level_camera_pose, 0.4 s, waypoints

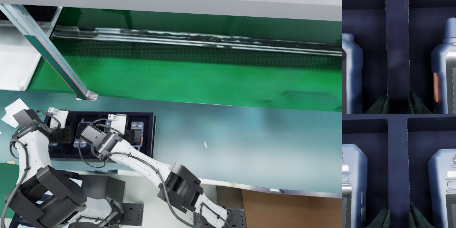R -190 741 245, 1 82 57, 100 0 -2, 16. L -420 741 247, 1 92 39, 100 0 -2, 17. Camera 837, 2 91 42, 100 -2 0
R453685311501582557600500498016 L395685312501592539600500498017

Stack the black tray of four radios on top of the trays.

R454688311503583556600498497030 L396687313502592540600500496030
